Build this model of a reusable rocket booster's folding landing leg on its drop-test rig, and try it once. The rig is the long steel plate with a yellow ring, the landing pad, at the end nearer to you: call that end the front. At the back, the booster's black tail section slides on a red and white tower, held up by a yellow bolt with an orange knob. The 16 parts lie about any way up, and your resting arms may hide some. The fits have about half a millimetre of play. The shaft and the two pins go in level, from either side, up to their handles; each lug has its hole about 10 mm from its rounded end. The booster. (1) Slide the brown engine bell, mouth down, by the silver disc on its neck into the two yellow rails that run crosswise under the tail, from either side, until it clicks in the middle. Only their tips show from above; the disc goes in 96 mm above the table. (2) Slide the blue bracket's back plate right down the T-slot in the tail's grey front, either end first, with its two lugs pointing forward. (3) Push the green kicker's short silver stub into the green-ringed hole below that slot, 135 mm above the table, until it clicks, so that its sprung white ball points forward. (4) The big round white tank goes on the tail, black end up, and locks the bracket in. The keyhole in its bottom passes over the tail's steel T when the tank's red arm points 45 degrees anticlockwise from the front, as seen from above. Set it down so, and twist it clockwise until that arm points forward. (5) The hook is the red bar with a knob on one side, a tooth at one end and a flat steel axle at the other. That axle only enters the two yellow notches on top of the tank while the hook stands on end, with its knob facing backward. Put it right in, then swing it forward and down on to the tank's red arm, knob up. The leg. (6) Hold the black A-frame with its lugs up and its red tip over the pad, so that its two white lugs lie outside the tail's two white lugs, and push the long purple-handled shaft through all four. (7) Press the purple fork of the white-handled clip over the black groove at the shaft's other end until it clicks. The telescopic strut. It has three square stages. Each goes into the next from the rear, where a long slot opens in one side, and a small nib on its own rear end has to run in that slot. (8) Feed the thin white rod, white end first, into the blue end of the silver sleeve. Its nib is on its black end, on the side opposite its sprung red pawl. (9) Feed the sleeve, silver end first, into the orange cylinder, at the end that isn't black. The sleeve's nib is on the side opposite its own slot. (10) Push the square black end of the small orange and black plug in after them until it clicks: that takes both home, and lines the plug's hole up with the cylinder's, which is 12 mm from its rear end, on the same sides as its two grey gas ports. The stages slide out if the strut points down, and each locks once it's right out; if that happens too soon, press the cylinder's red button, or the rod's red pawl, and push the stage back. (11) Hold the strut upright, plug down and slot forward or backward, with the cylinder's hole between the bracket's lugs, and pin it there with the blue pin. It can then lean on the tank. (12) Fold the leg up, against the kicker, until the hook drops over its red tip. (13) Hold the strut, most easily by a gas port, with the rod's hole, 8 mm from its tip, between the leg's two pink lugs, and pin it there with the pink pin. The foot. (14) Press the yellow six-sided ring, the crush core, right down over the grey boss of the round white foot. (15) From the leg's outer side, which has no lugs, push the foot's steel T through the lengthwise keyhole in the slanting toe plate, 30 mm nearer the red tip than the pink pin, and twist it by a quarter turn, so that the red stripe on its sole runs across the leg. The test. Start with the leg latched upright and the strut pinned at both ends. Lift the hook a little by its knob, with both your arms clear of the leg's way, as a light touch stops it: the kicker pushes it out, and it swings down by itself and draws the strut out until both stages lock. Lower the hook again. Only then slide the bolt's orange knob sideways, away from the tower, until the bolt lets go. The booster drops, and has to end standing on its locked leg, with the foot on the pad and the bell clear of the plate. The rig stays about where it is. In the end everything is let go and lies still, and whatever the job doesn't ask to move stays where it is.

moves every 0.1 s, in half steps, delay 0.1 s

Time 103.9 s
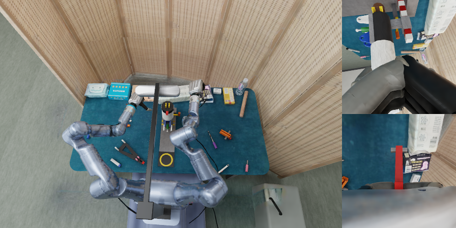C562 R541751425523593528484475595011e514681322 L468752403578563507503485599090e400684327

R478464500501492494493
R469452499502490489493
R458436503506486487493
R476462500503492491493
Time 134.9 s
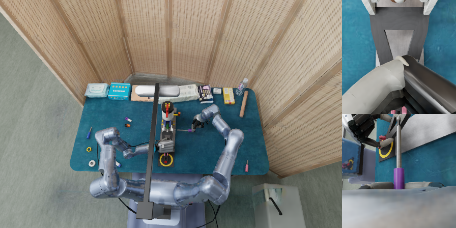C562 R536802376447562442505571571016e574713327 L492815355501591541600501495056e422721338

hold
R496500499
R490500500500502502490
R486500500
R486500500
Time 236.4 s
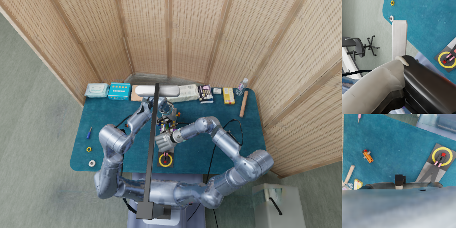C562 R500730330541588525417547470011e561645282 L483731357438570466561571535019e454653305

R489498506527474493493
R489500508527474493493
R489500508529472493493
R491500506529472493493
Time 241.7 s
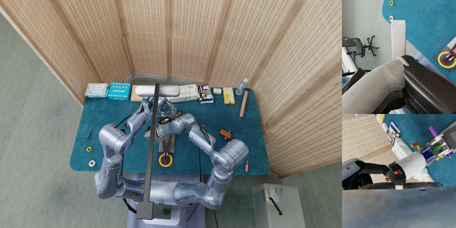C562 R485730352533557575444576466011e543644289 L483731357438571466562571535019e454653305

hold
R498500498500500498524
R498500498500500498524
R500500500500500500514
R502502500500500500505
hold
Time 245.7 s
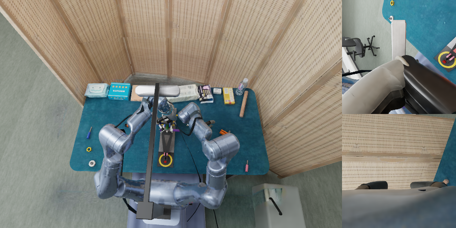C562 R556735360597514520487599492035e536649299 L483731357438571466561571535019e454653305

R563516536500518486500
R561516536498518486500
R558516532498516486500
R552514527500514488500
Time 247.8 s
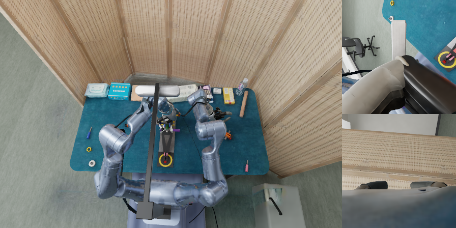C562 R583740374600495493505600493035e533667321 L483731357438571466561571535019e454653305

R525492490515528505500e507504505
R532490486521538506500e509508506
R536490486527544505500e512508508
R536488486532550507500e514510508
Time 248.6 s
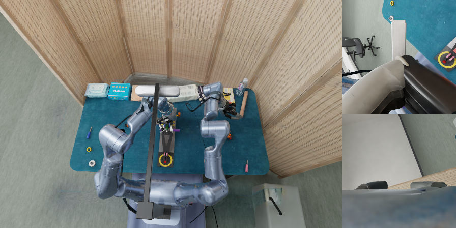C562 R595736370576519438503595532035e538670324 L483731357438571466561571535019e454653305

R530474519550558507500e522514510
R528470530552554507500e524514510
R523468537554550507500e522514508
R518462546554548507500e524514508
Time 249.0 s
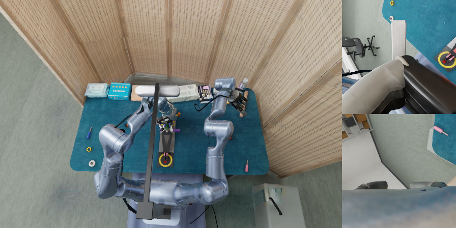C562 R601731374544549425518577561035e543673326 L483731357438571466561571535019e454653305

R514460554554542505500e528518509
R508464556549536504500e526516508
R500466559546530506500e528518507
R492472558542524507500e530520507
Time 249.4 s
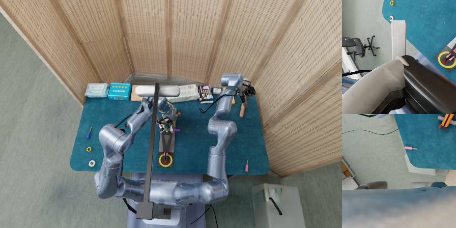C562 R602722387517581443539547579035e548676328 L483731357438571466561571535019e454653305

R483484552536520506500e525518506
R474496549530516507500e529522505
R465512543524512508500e544528507
R461528533518512509500e558532506
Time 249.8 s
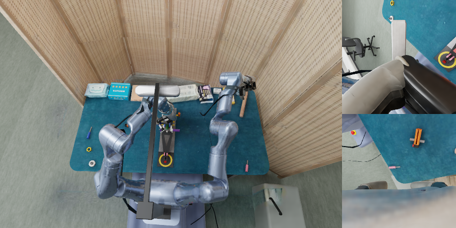C562 R598722397504592462549531582035e549677328 L483731357438571466561571535019e454653305

R457546522510510510500e576542507
R452562515508510513500e589554509
R446580505504512513500e593566512
R446590493498512513500e594576514
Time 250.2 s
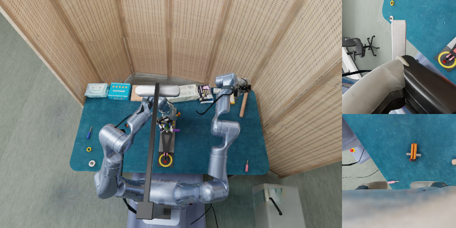C562 R594730398495594465554532578035e550675327 L483731357438571466561571535019e454653305

R450594480496512513500e588580515
R469590461490510510500e582578514
R491578449487514506500e579580512
R493572448485516507500e577584513
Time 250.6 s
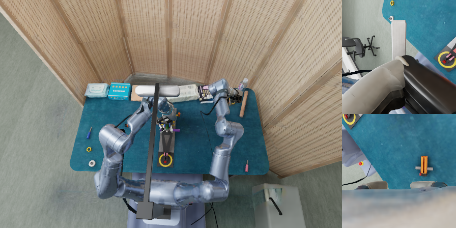C562 R585748392484591463558539571035e556677327 L483731357438571466561571535019e454653305

R495564446487516506500e577584511
R493556450489514506500e580578506
R499542458489510504500e578576505
R498530468492510501500e574576505
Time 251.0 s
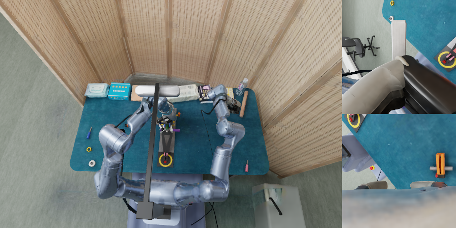C562 R584762381475587457564548560036e558679327 L483731357438571466561571535019e454653305

R499520480496506501500e572570504
R499508492e571568502
Re569568502
Re569568502
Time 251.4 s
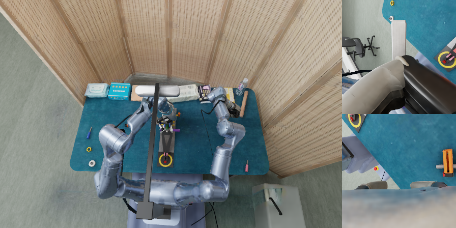C562 R584764378474586456565550557036e559679327 L483731357438571466561571535019e454653305

Re569568502
Re569568502
R495508497500490512500
R490516492502478522500
R483516487507476527500
R477512486508478531500
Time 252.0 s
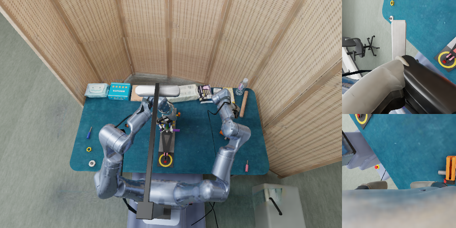C562 R582767377469583454551556566036e564675323 L483731357438571466561571535019e454653305

R475512486511480530500
R475514486516484532500
R479520485518488531500
R484524489522494531500
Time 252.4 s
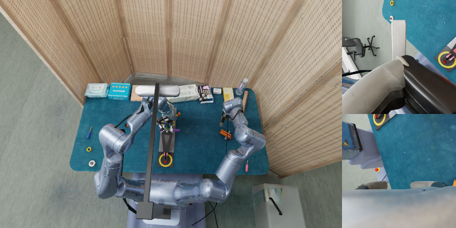C562 R577769374459579456531558575036e573669314 L483731357438571466561571535019e454653305

R495536493525498528500
R505544495529504525500
R518556499528510519500
R527564503529514515500
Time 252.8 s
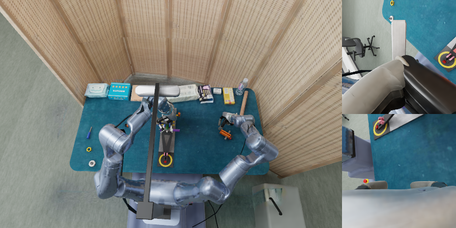C562 R577777373445577469520548586036e582670307 L483731357438571466561571535019e454653305

R523546502520508509500
R527546501517510503500
R533554513520512500500
R537564502518514501500
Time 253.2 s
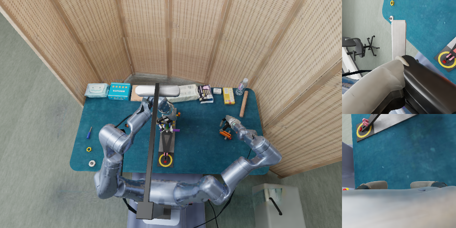C562 R582787375439578487524534591036e588677307 L483731357438571466561571535019e454653305

R538562506518516497500
R540562507517518493500
R542562509517518493500
R528536507510510496500
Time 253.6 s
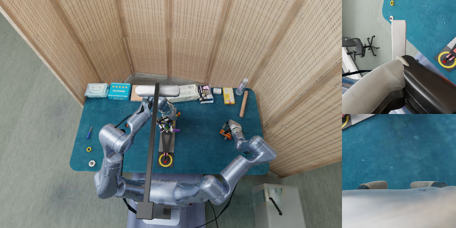C562 R589800376440580504535522591036e589688313 L483731357438571466561571535019e454653305

R529536505509512492500e478542534
R534544510512514488500e471556542
R531550505510512486500
R524534508508510490500
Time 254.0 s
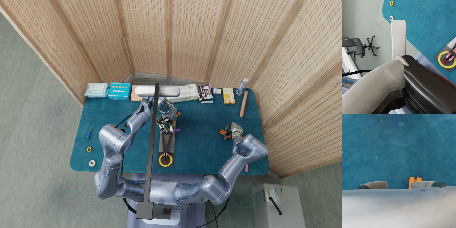C562 R595809377446583515544513589036e586699318 L483731357438571466561571535019e454653305

R519526505507510493500
R519524503505510491500
R516522501505508491500
R513518502503506493500
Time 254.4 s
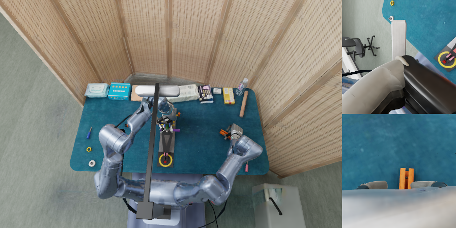C562 R598814379452585522550506586036e584707320 L483731357438571466561571535019e454653305

R510516500503506495500
R510514500503506495500
R510514500503504495500e485520509
R511512502503504495500e483520509
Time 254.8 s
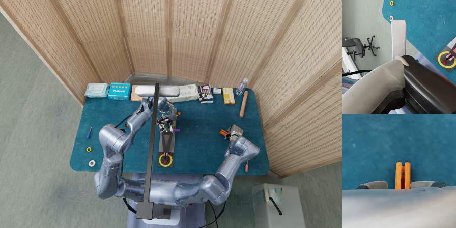C562 R600818379456586526554502584036e583712321 L483731357438571466561571535019e454653305

R509510503501502494500
R505504503
hold
hold
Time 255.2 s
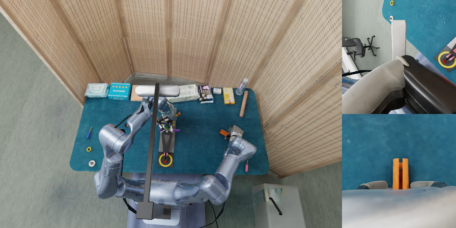C562 R601819379458587527555500583036e581715322 L483731357438571466561571535019e454653305

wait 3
R495512505
R489520508
R487524506500502502500
R491520506
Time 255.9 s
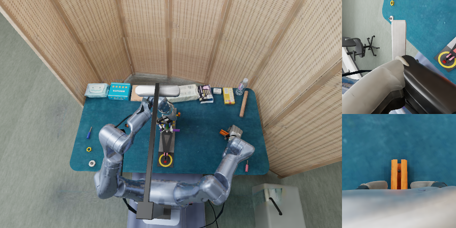C562 R601822380459587528555500583036e580718322 L483731357438571466561571535019e454653305

R493516505
R494514501500500502500
R496510501
R496510501
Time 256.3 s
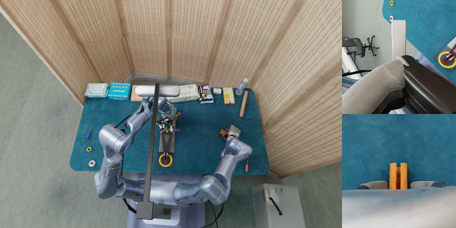C562 R599825381458586528555500583036e578721322 L483731357438571466561571535019e454653305

R494512503
R494512501
R498508498500502502461
R502504498500502502461
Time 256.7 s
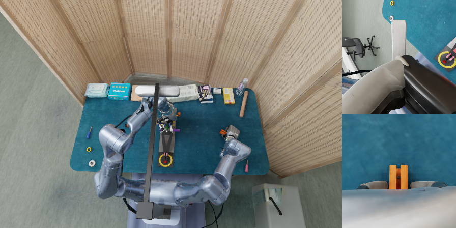C562 R598826382458586528555500583026e578723322 L483731357438571466561571535019e454653305

R502502498500500500478
R501502496498500500478
R499502496498500500478
hold
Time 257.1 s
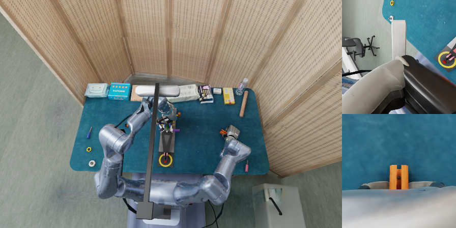C562 R598826382458586529555500583026e578722322 L483731357438571466561571535019e454653305

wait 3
R500472498500498500490 L505498493500514500490
R500444498 L512494486500528502490
R490426502510488500490 L515494481498530502490
R477426498514480502490 L513494481498526502490
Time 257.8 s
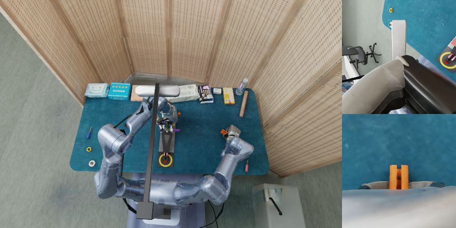C562 R597820381457586528554500584026e580716323 L484730356434570474565571527019e453652305

R476434488513478502490 L509494482500522500490
R472434491513480502490 L509496482500522500490
R468436491513480502490e508466497 L511496480500524502490
R464436490514478502490e504468497 L513496480500524502490
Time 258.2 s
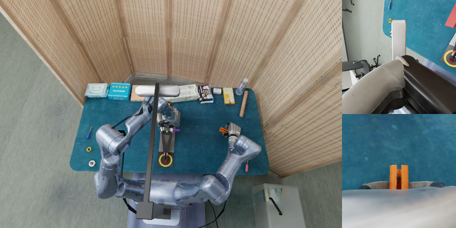C562 R591806379451582528541494591026e584708321 L486729352430569485568572515019e452651304

R477458496510486500490 L509498484500514500490
R475458498508486501490 L507498484500514500490
R464448494511482502490 L509498480500520502490
R457436497514478502490 L512498474500524502490
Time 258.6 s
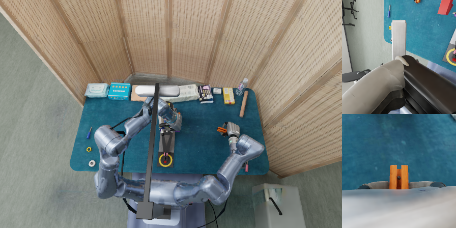C562 R584795376446580527528487595026e585702320 L488728349428569496569572505019e450650302

R473460497509486503490 L507498483500514502490
R475460496509488503490 L507500483500514500490
R462450494511482502490 L511500480500520500490
R455440496514478502490 L513500471500524502490
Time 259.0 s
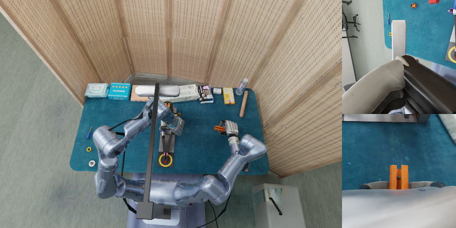C562 R577787375442577526518481597026e586698318 L490728345427568506568573497019e449649301

R471460499510486500490 L509500482500514502490
R471462497509486503490 L509502482500514500490
R460450495511482502490 L508502478500520500490
R453438496514478502490 L511504472500524502490
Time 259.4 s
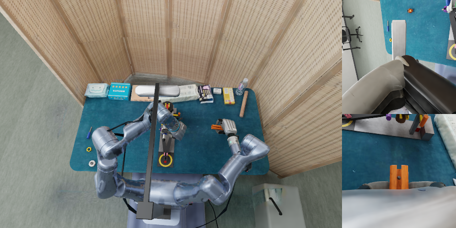C562 R571779374438575524508476597026e587695317 L491728342428568514567573490019e448648300

R469462499511486502490 L509502482502516502490
R469464499509486503490 L509502484502516500490
R459452495511480502490 L511504482502520500490
R451440496515476503490 L512506476500522502490
